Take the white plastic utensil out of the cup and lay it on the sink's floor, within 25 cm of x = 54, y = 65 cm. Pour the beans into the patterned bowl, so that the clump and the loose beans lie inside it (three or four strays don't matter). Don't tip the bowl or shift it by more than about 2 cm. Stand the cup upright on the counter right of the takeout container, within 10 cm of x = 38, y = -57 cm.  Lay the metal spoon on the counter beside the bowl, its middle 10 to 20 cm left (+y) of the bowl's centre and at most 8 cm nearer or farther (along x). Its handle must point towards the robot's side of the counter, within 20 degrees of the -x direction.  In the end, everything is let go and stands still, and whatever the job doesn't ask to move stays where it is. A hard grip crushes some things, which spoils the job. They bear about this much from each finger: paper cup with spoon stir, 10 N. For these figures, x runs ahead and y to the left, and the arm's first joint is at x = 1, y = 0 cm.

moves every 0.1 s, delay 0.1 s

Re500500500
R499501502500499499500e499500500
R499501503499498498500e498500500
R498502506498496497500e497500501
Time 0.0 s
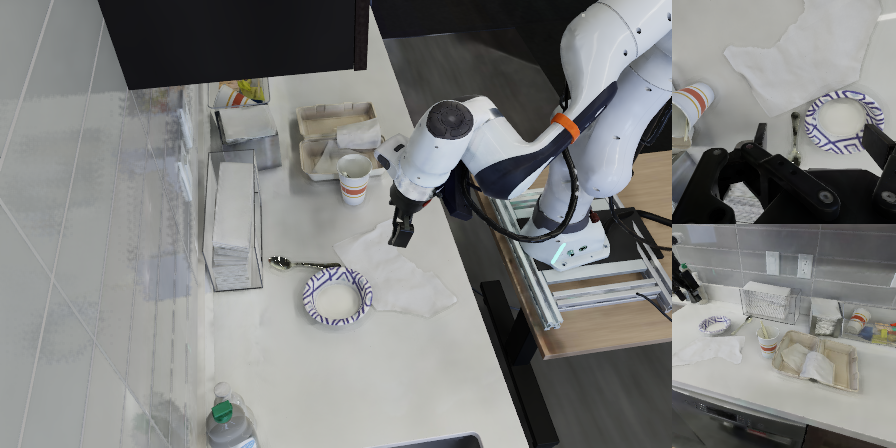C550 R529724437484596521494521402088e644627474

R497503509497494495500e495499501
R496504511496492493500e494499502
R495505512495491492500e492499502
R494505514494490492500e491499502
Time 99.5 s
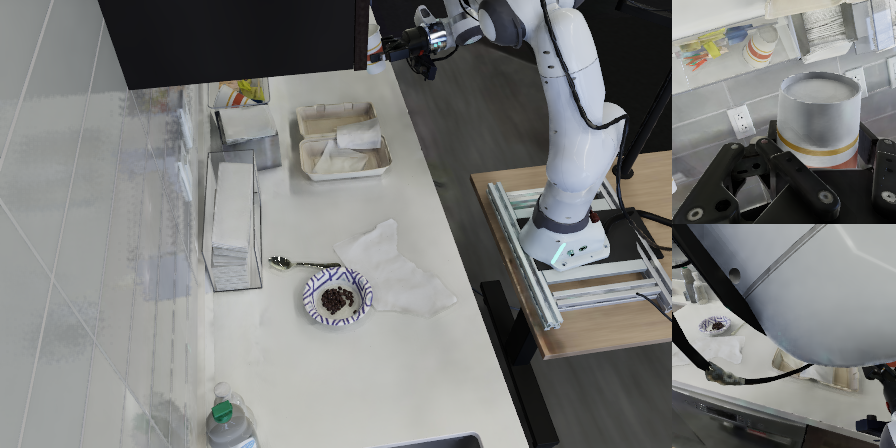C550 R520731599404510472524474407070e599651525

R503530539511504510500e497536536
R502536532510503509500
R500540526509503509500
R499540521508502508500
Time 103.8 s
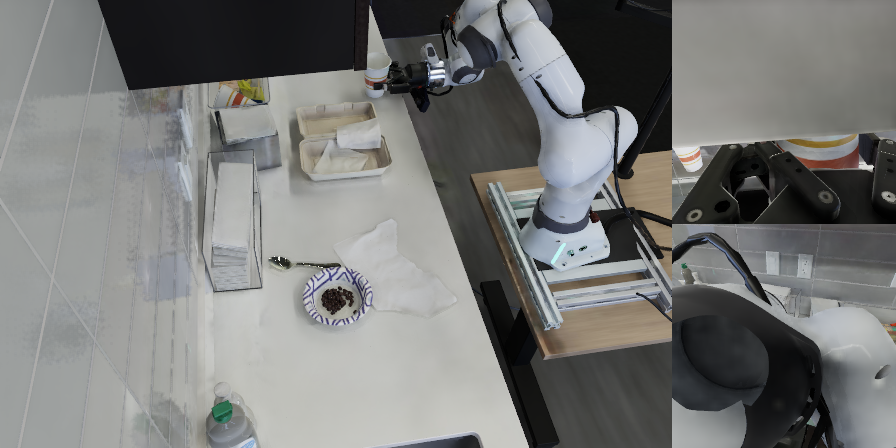C550 R524763614402498480520493402082e596679545

R504498503500500499506
R509498504
R513498504
R524487506
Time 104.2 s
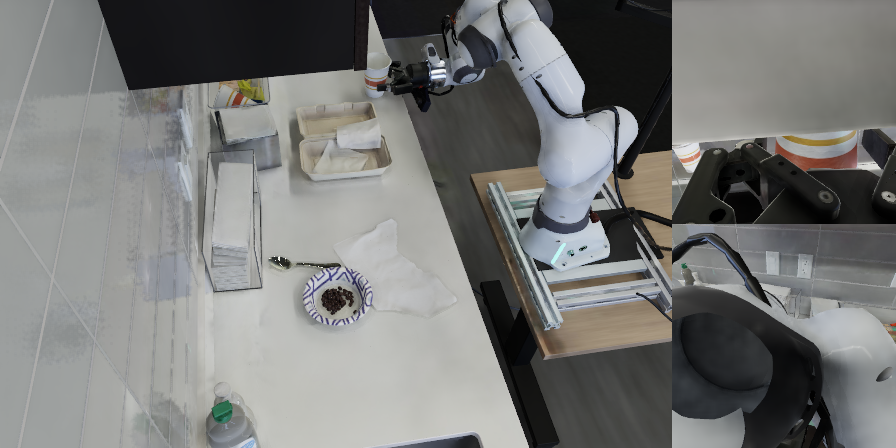C550 R526764614402499480520493402088e597679545

R534475507500500499500
R538459508500501495500
R539446508500502492500
R529434498500503488500
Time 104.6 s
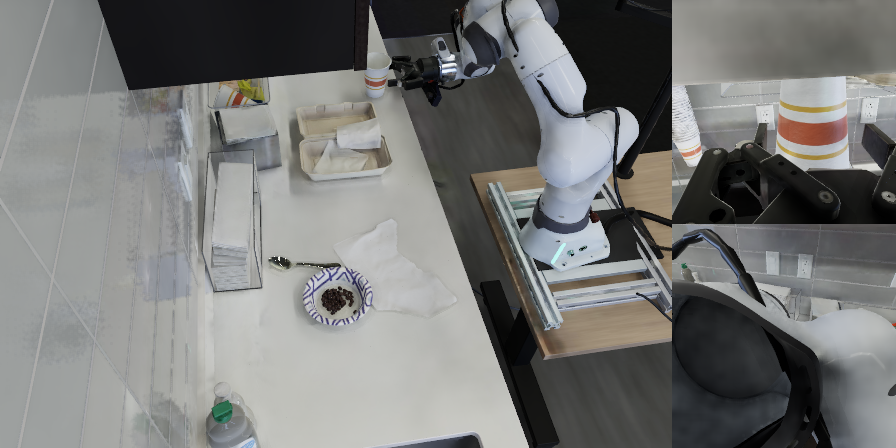C550 R536758618402502479521495402088e600674544

R519428487500503486500
R503432469499504484500
R491437454499505482500
R484450446499506484500
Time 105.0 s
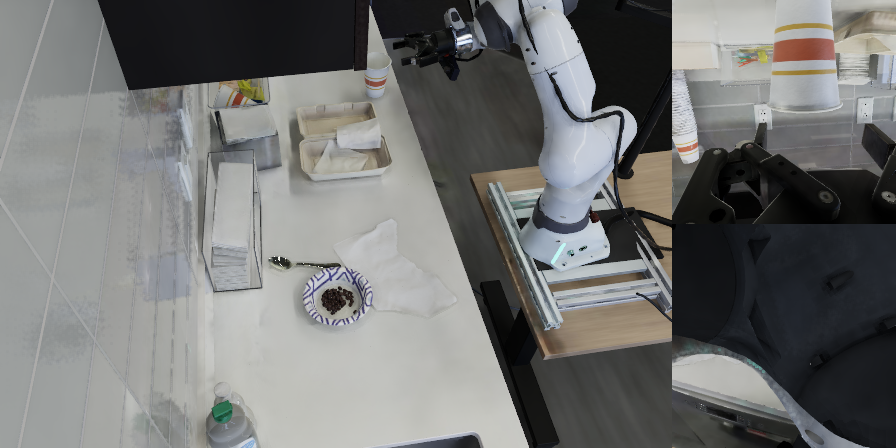C550 R541740615404518478521495402088e603658534

R482459443498506486500
R485466444498506489500
R492477457497506493500
R493482458497506493460
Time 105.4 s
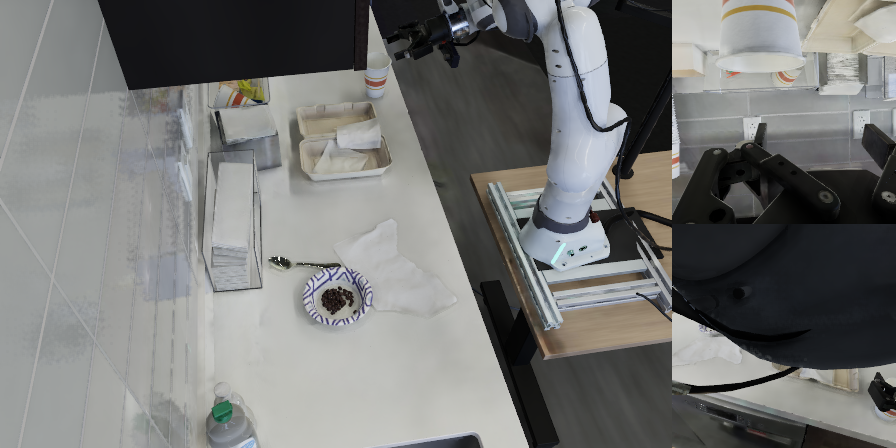C550 R534730602407532480519495402088e607642517

R493486457497506492460
R489487451498506491460
R491487460497505494460
R490489457497504494462
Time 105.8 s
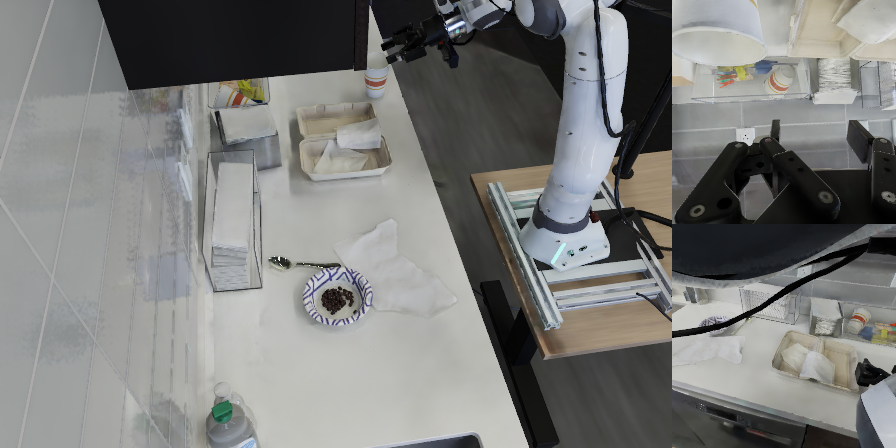C550 R530727592410541483516495401056e614635507

R490494456497505493472
R488499451497505491482
R489498457497504493492
R488498455497504493500
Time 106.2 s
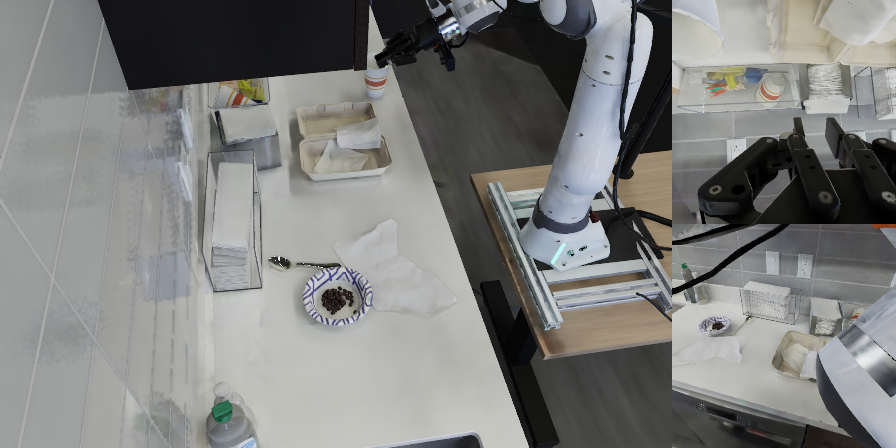C550 R526727581414548485515494401027e621631500

R489499455497504493500
R488502450497505491500
R491501457497504493500
R491501455497504493500
